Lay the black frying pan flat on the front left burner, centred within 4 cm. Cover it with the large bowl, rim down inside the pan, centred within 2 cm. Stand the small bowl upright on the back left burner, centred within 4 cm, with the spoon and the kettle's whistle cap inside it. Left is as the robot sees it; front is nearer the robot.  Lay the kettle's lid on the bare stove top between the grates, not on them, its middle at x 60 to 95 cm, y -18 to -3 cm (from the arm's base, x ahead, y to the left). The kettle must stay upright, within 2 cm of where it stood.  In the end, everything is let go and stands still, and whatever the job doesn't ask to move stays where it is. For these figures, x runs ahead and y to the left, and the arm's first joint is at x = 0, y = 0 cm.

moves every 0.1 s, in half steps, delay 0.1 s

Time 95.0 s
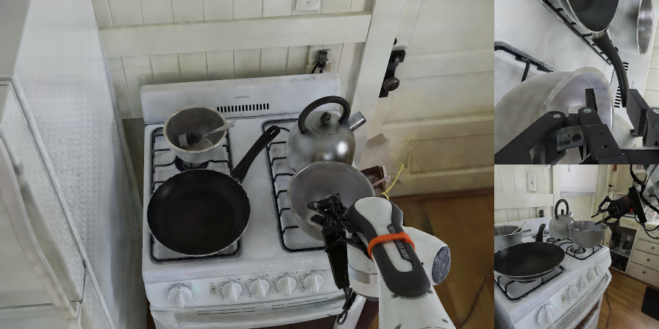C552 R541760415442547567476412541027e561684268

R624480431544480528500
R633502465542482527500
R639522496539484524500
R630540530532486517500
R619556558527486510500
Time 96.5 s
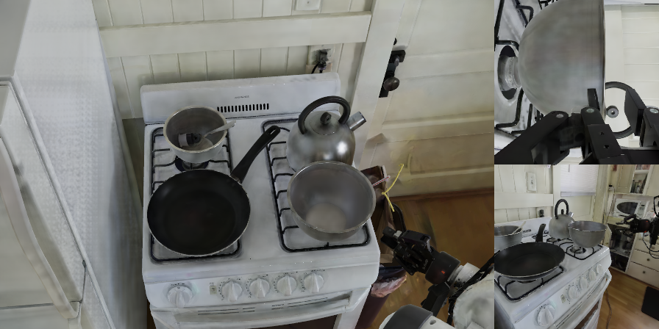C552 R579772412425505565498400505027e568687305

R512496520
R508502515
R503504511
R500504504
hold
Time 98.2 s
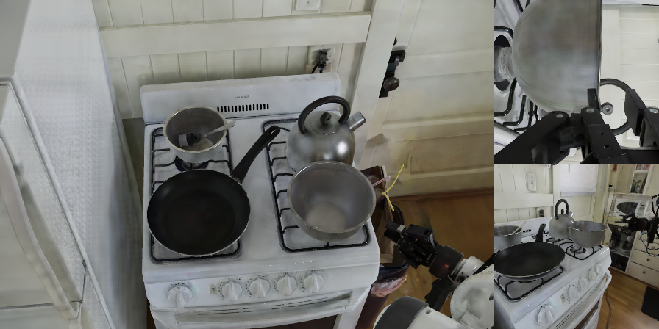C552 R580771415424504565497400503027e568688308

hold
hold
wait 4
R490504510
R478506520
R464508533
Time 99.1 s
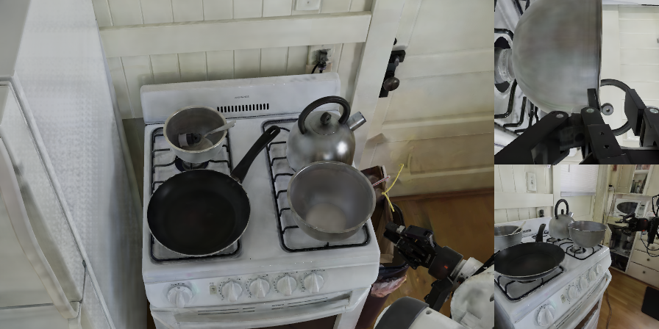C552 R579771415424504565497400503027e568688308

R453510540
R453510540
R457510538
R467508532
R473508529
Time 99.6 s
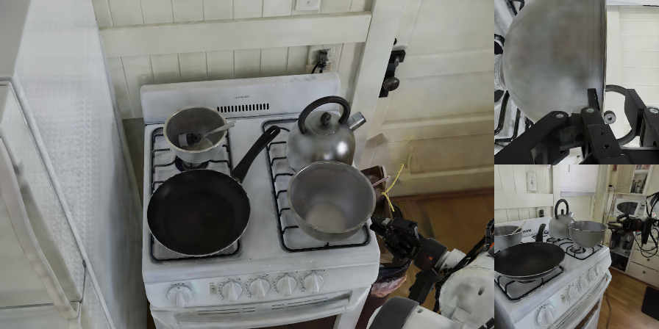C552 R572772421424504565498400503027e566688309

R482508520
R490508515
R497508510
R498508508
R497508510498500499473
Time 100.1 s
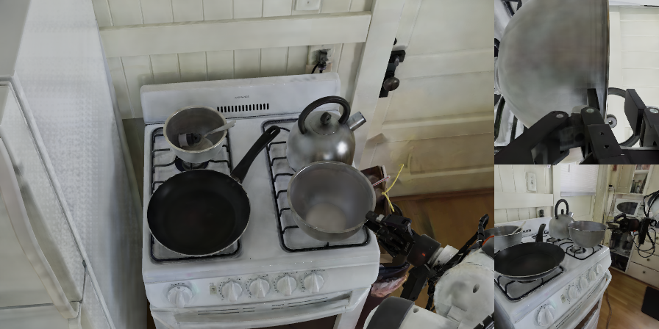C552 R570772422424504565498400503027e565688310

R494506511498500499473
R494506511498500499476
R494506511500500500486
R495504509
R496504507
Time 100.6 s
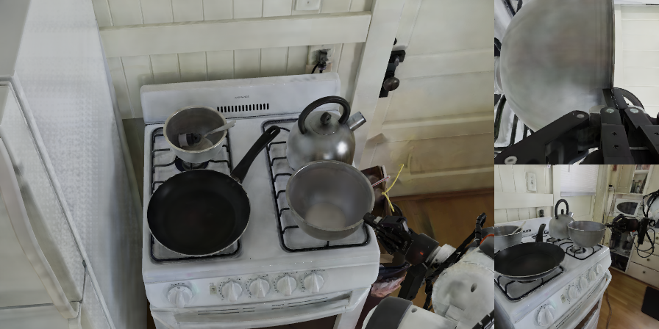C552 R569772423424504565497400503002e565688310

R499504506
R500504504
R500504504
R500504504
R500504504
R500504504
R499504502
hold
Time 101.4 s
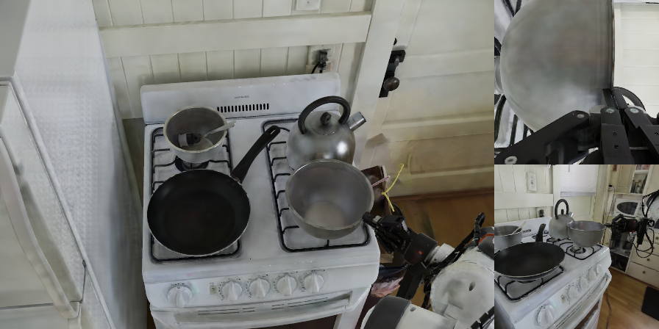C552 R569772424425504566498400503002e565688310

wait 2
R500494500
R500484500
R500466500
R501446498
R501436498
R501426494
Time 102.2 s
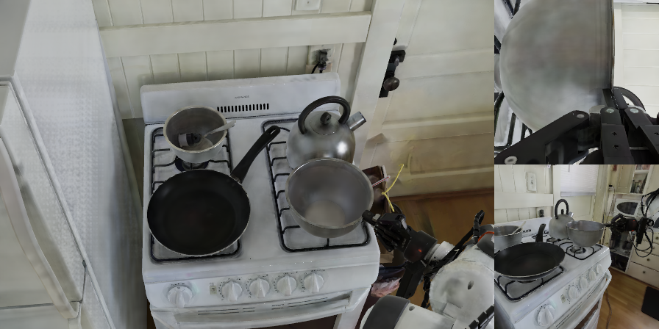C552 R569771426424504565496400502002e565688310

R500434488
R499444486
R500456484
R497464485
R497468485
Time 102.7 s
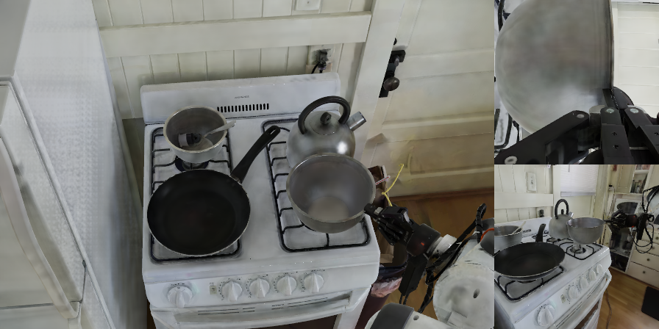C552 R569766426424505565496400502002e565687306

R499470486
R498474487
R499484490
R499494493
R500502496
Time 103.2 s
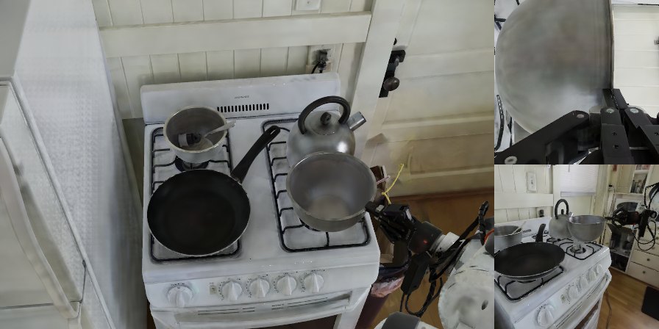C552 R569762424424504565497400503002e566686302

R501506498
R502506501
R503504504
R503502504
R503502504
R503502504
R503502504
R503502504
R503502504
R500494504493500496498
R498484504488502493498
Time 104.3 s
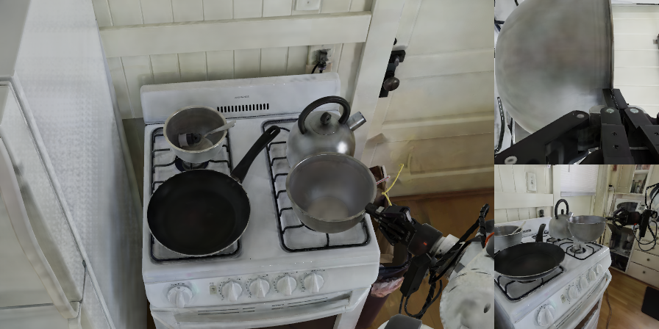C552 R569763424424504565498400504002e566686300

R493460505473504487498
R486430501461506483498
R478400499453508481498
R475382496449512481498
R474382493448516483498
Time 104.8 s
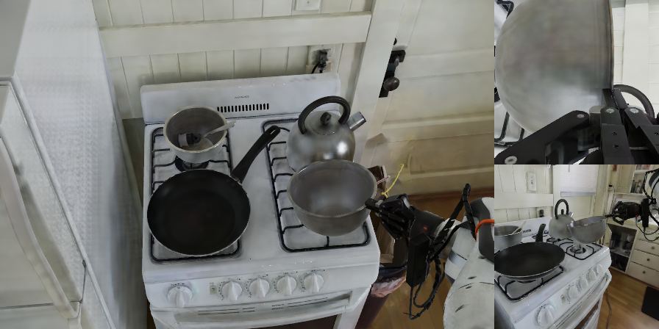C552 R568756425428530563485405529002e566684288

R474394493448520483498
R472412496447522485498
R475426500446526486498
R475438504445530488498
R474444506444534490498
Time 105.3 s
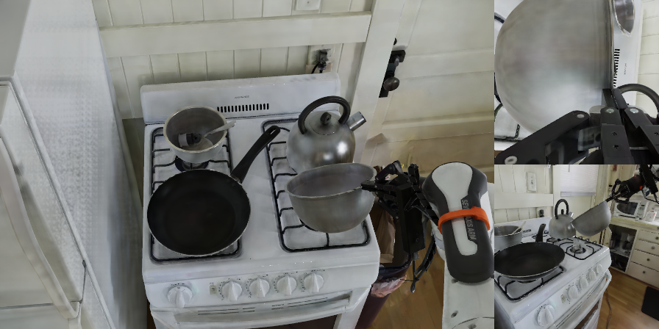C552 R562739423440558555481423560002e564684275

R470448509442540493498
R463452509441542495498
R455458507440548501498
R452466508439552503498
R449478511440558506498
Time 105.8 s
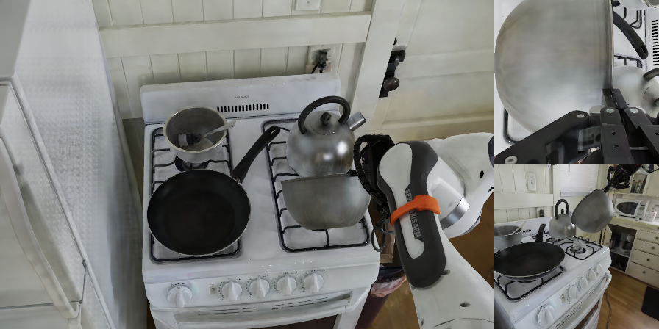C552 R554729423455577545499449586002e560683275

R447486514441564509498
R439496517440568513498
R434500516440572518498
R425508516441574525498
R420512518443576530498
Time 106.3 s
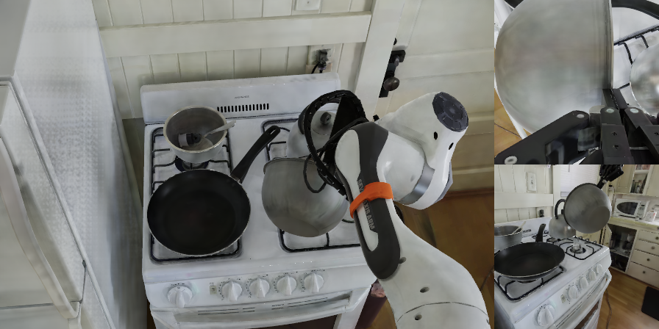C552 R541728423463587533541483590002e556683281

R415520518445576538498
R409526516448576545498
R401534514454576555498
R397538514459574562498
R397548514465572568498
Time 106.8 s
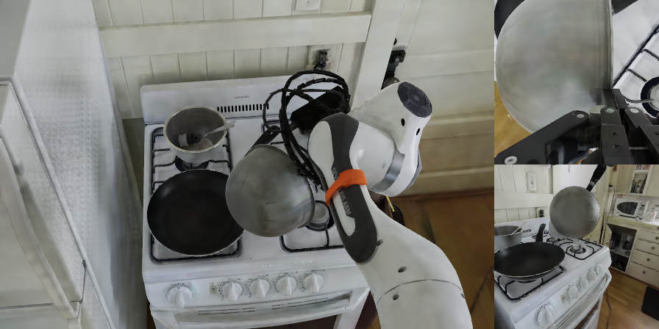C552 R525733424453584526576524560002e555683287

R398558511469572570498
R403570506471566573498
R409576500472560576498
R421576495475552575498
R433574493479546573498
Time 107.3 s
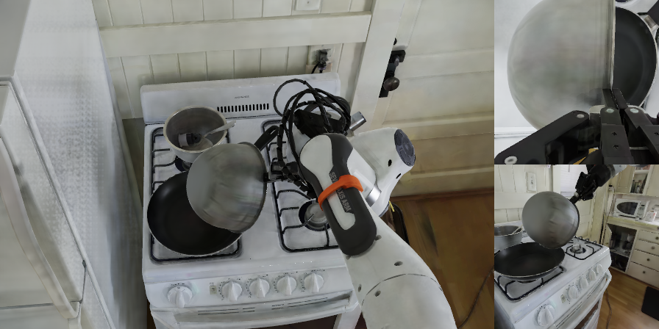C552 R506745427430562535571567522002e554683288

R444570494485536569498
R453570499489530567498
R460576503493524567498
R464580508495522568498
R462582507497516573498
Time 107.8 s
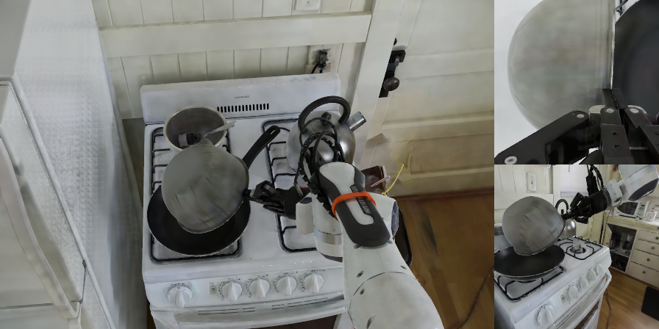C552 R496758426417531546537593503002e553684293

R464584508498514574498
R474570511501512562498
R482554513501510548498
R489528512503508531498
R493504508504504518498
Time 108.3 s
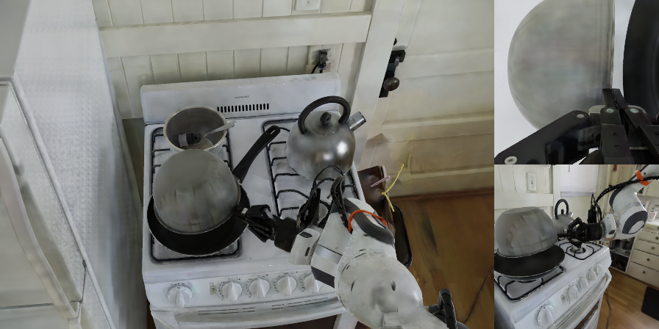C552 R490773427414502551502600499002e552687307

R497488505506504510498
R500482504505502507498
R500480504506502506498
R501482503506502506498
R499488502504502505498
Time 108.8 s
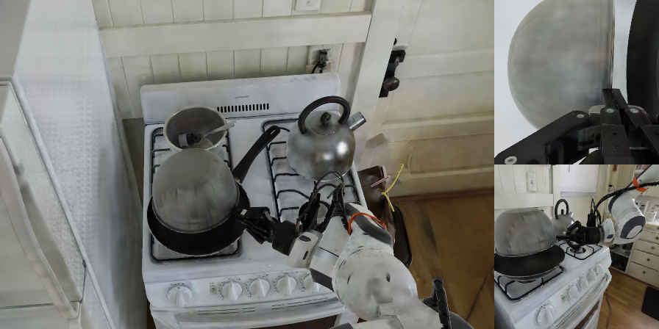C552 R490772427414499551498600500002e551688310

R500492500
hold
hold
R499502497
R499502497
R499502497
R499502497
R499502497
R501502498
R501502498
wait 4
R503516499497500494498
R504532500493500487498
R507552499490500481498
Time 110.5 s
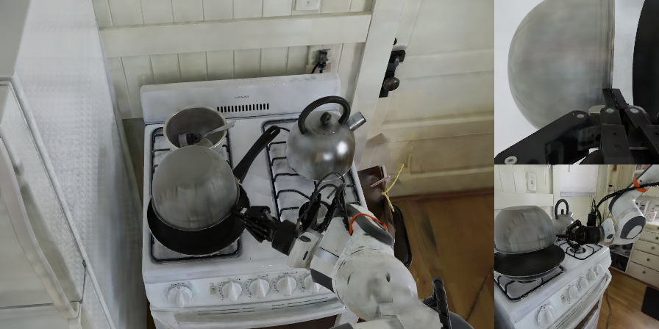C552 R490772427415498552498600500002e551688310

R507568499487500474498
R503568499486498476498
R501564498487496477498
R500558500489496483498
R501554503491496484498
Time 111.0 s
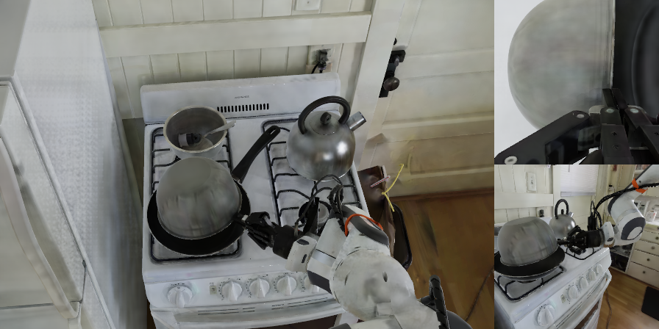C552 R491781427416509553508600495002e551688310

R502542505492496486498
R501530507494496490498
R500518509493496487514
R499512511492496485508
R499512511492496485506
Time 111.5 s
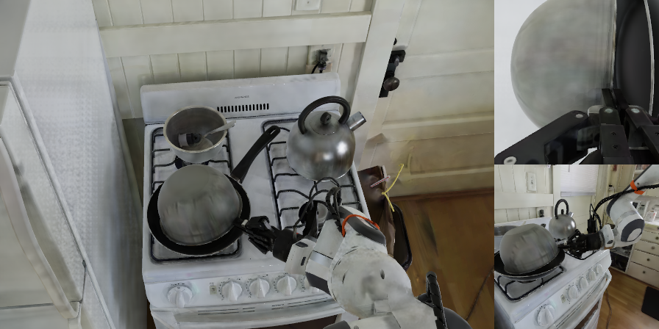C552 R491784426416513553510599493013e550688311

R498512508492498486500
R499516506488498484500
R500520504484498480500
R501522503481498476500
R498518504482498474500
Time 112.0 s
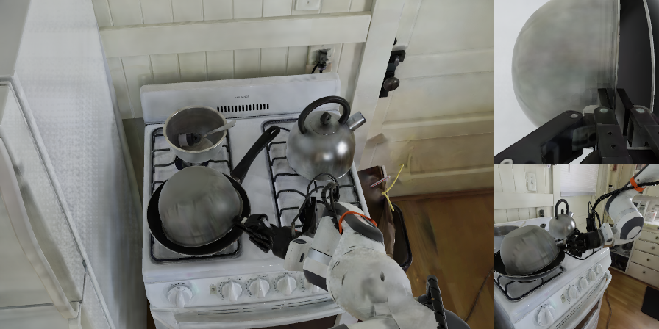C552 R491785427417519552516598490010e550688309

R498516504480498473500
R500516504481498472500
R500518504481498472500
R501518507481500472500
R501518507481500472500
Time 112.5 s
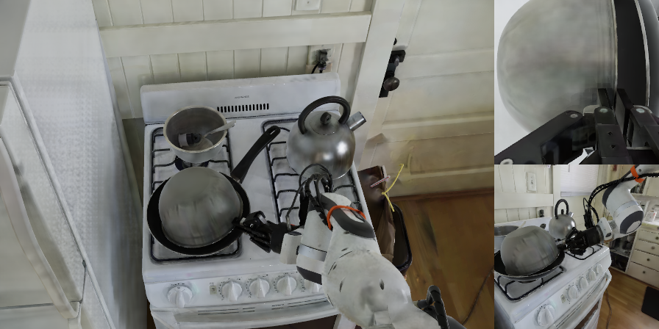C552 R491786426419533549528594483010e550687306

R500516509481500472500
R501510510484500475509
R501506510487502477509
R503500511490502481518
R506500510491502484511
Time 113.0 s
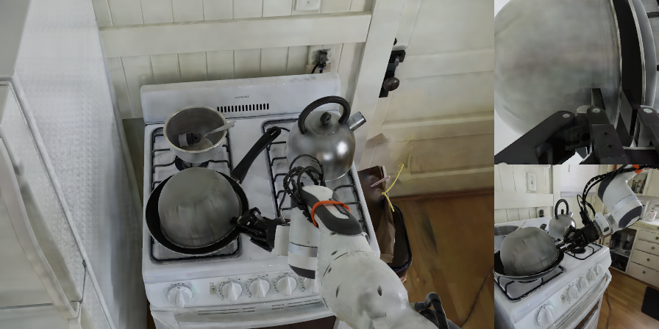C552 R491786426423544546538590477021e549686304

R506500510492502486508
R510510510493504487500
R510510510495504488500
R508510511495504488500
R508508511494502490500
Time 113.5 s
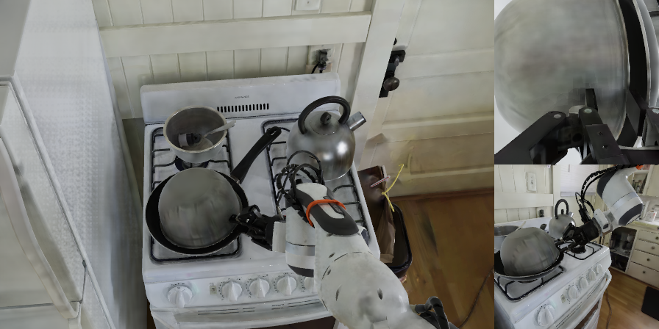C552 R491785426424546545539589476030e549686303

R508510511494502490500
R506508510496502491500
R507508508498502495500
R504508505
R504508505
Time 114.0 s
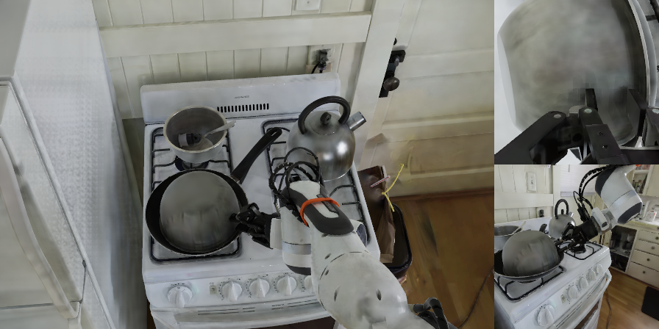C552 R491785427426550545543586474030e549686303

R503506504
R503506504
R501506503
R501506503
R502506501
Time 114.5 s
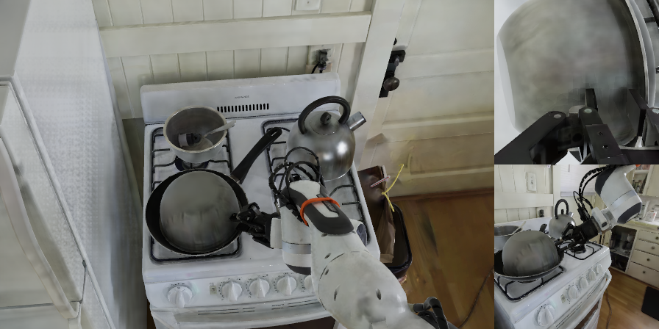C552 R491786427426550545543586474030e549686303

R500506500
R501506498
R501506498
R501506498
R501506498
R501506498
R512490491
R525476484
R547452480502498496500
R566428475506498494500
R589412508520490479506
R600400538537480466506
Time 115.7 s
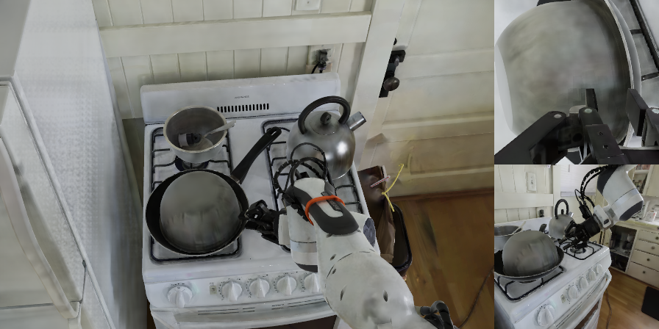C552 R500783428429555545550584476031e551685302

R605400571547474455509
R605404596554470447505
R604414609556470444508
R605424621558472440505
R606430628556478439506
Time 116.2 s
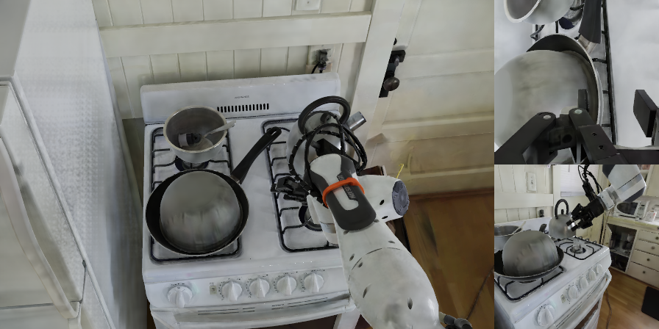C552 R523769443441563551576564509045e553685302

R605432633554482438500
R606430635551490439500
R606426635550494441500
R604424632549500444500
R599424627548504446500
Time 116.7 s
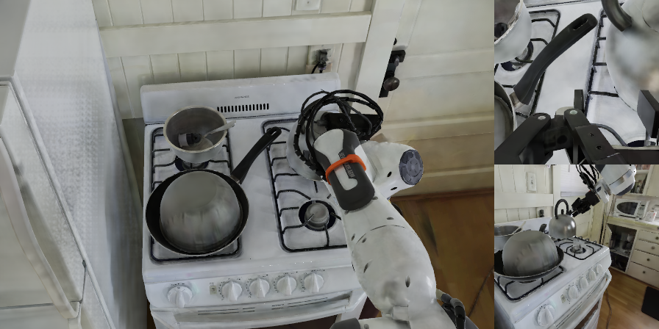C552 R544761466462564567593525528048e553689312

R579432602537504457500
R557442579529504468500
R530452550519502481500
R513456530515500490500
R505458516510500494500
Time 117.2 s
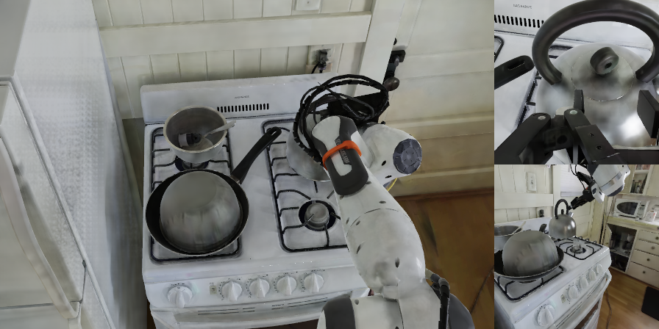C552 R555757480476560576596503528048e552692320

R502458508509500496500
R502458505508500498500
R500460504508500498500
R497466501507500499500
R496476498
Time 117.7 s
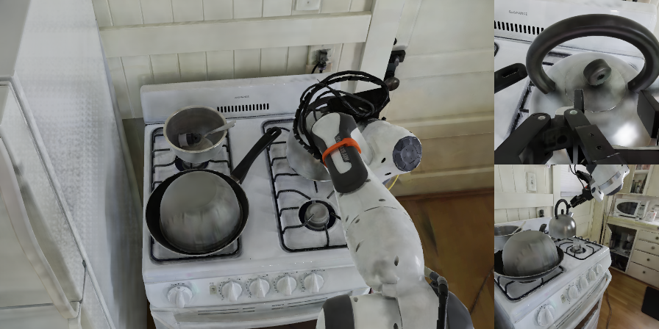C552 R556753481477558578596500528048e552693321

R494486494
R495494493
R495498493
R498502492
R499504493
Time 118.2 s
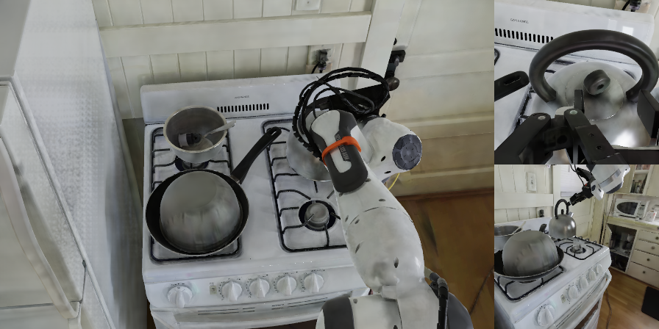C552 R556751482477557579596500528048e552692321

R501504494
R501504494
R500502496
R500502496
hold
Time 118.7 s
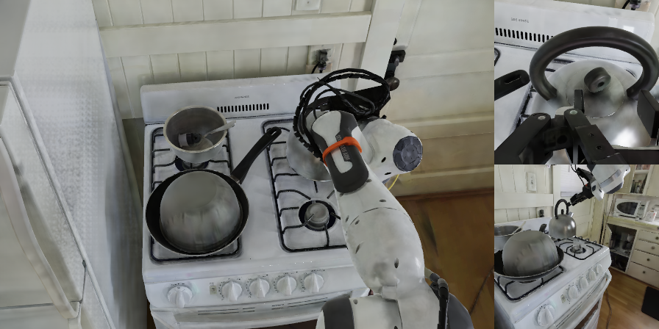C552 R556752481477557579596500528048e552692320

hold
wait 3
R492510514500502500500
R487520527500504500500
R480538549
R477552572500506500500
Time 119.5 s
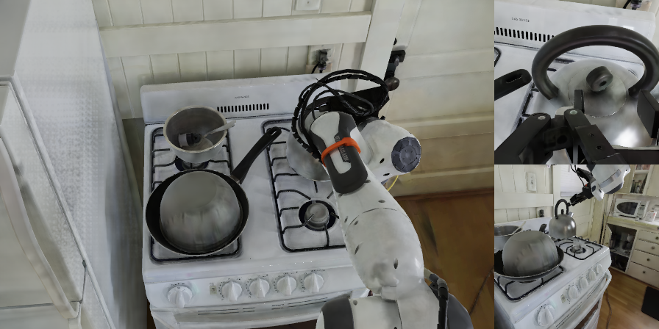C552 R554753481477557579596500528048e551693322

R481552581
R485546585
R490534577
R493524567502504505500
R496510553502504505500
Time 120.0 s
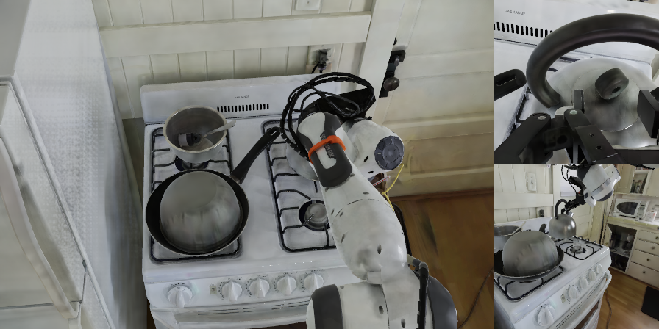C552 R551762489479558579596498527048e549698329

R498502542502504505500
R500498534502504505500
R501498528502504505500
R502500526500504504500
R500502525500504504500
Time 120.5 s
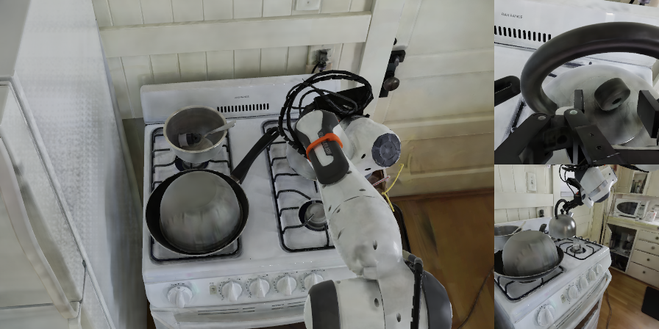C552 R551762492479557579596498527048e549700332

R501504523500504504460
R502506517499502502460
R503504511500500500460
R504500505500500500465
R502500501500498500468
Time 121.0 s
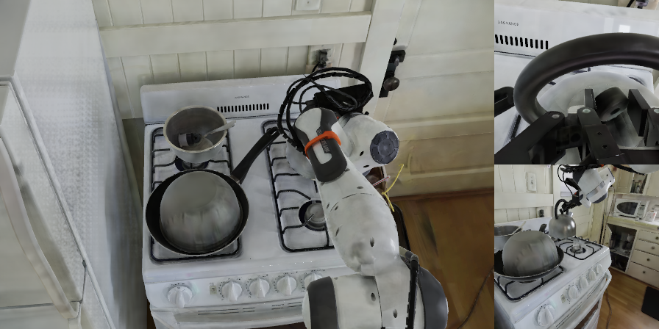C552 R551762495479557580597500525032e549702334

R501500498498498499469
R499500497498498499469
hold
hold
hold
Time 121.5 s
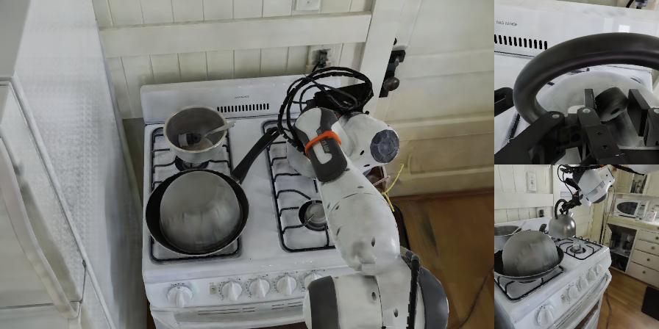C552 R551762495479557580597500525032e549702334

hold
R499500497
hold
R499500497
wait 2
R499500497
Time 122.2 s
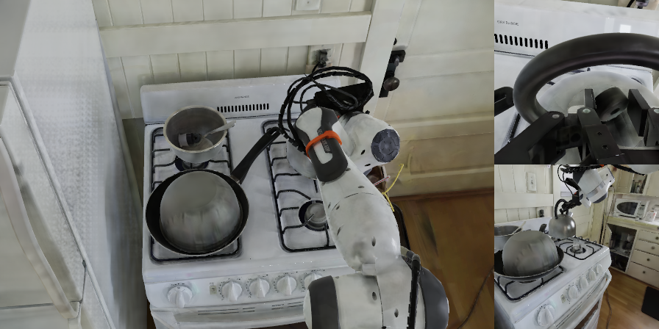C552 R551762495479557579597500526032e549702334

R499492497
R499486497
R499476497
R499464497
R504464477
R508468456
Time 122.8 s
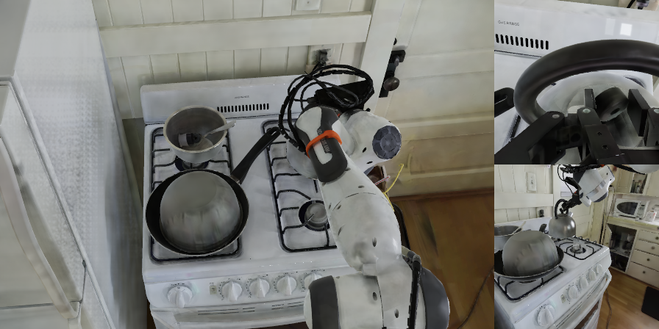C552 R552760495479558579597500526032e550701333

R515476422
R521482391
R516484363
R509484345503498499490
R472490339504492497490
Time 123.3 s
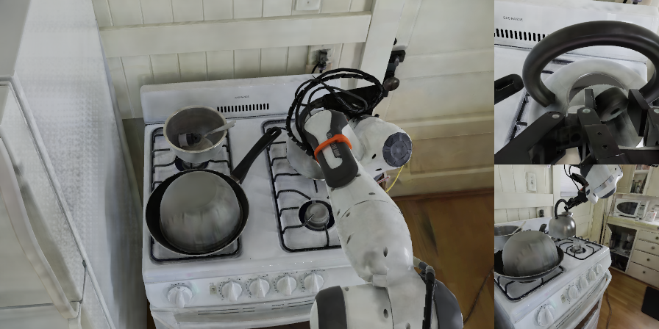C552 R555757483478558578597502526032e551694323

R437496336504488497490
R408510343505486496490
R396524348505486496490
R399544356503486495490
R409562362504488493490
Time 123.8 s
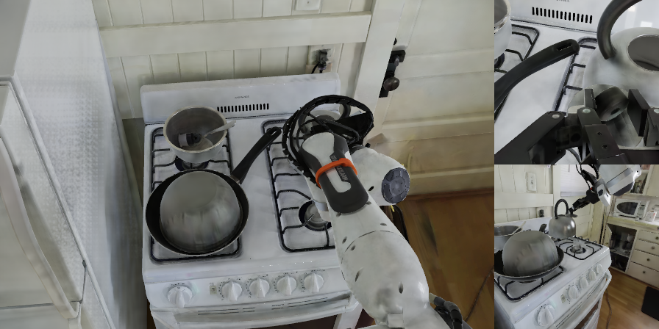C552 R538758459469557576593504536032e551686306

R421574366502490492490
R429580370502492492490
R432582374502492492490
R434582375503492490490
R436580379503492490490
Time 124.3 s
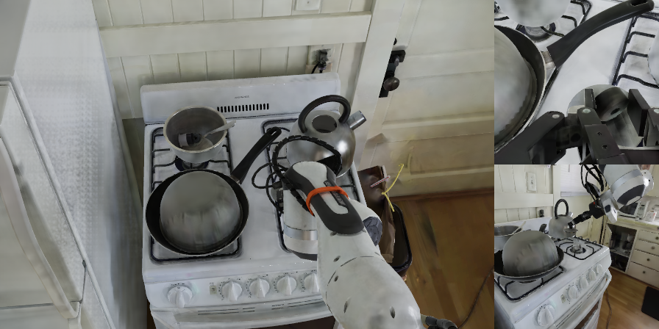C552 R520772440462556574590504544032e550684297

R439578382501492489490
R456562401501494489490
R471548420500496491490
R491528445500498491490
R503514461499500493490
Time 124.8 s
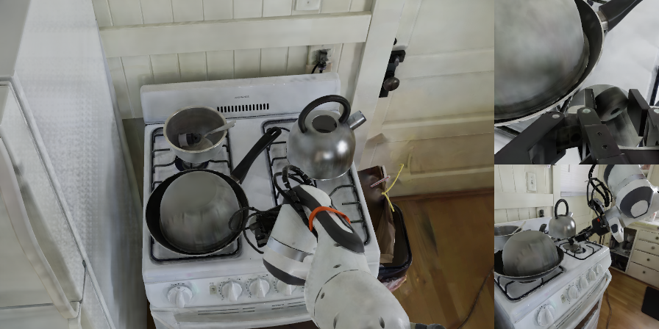C552 R509783427459556572588503548032e549684294

R507508470501500494490
R509506471501500494490
R509506471501500494490
R508508473
R509506475
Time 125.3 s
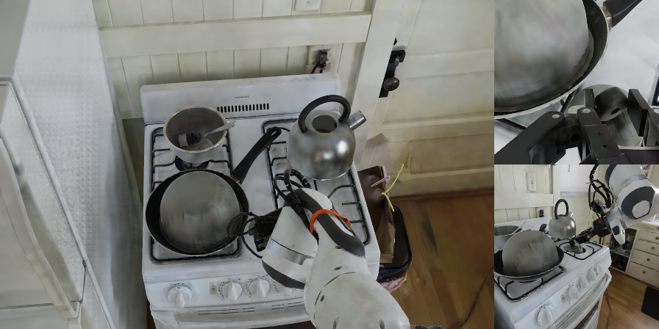C552 R510783425459556572588501548032e550684293

R505504482
R503502490
R502500496
hold
hold
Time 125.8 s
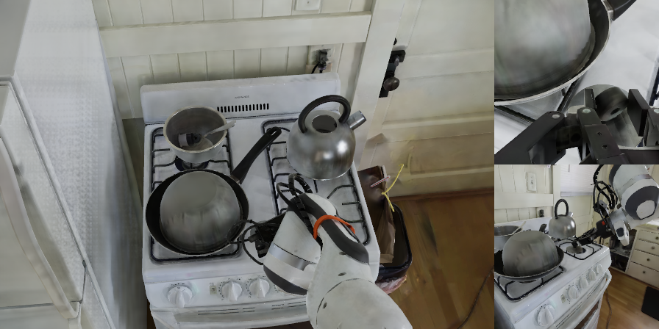C552 R511784422460556573587500548032e550683291

R501502503
R500502504
R500502504
R500502504
R500502504
R500502504
R500502504
R497516519
R493530533
R489552553
R489568571
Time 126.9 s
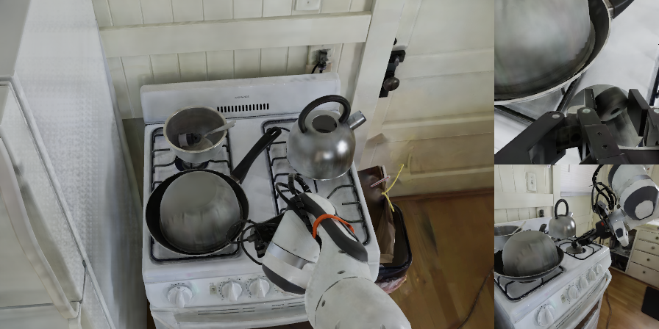C552 R510786424461557572588500548032e549684295

R489576578
R493576580
R498564567
R501550553
R502526538
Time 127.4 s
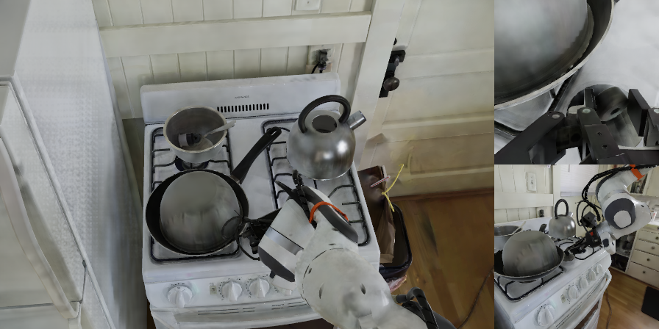C552 R508799433461559571588500548032e546687307

R504508527
R503496520
R504496514
R504498514504500502514
R504498514504500502513
